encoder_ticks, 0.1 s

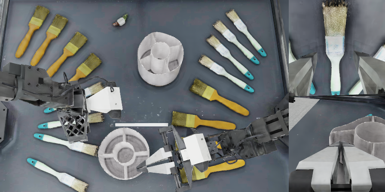R joints 13 23 47 0 -64 -1, -119 1 112, -25 96 -13, 97 26 0, 0. L joints 4 7 38 2 49 -7, 18 176 39, -1 6 -100, -99 -17 0, 47. Camera -148 -4 822, 28 0 -96, -1 -100 0
2191,2308,2587,2047,1322,2040,0,2088,2125,2475,2067,2610,1971,47

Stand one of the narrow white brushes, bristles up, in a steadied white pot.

2190,2328,2602,2045,1339,2042,0,2090,2158,2464,2067,2598,1972,48
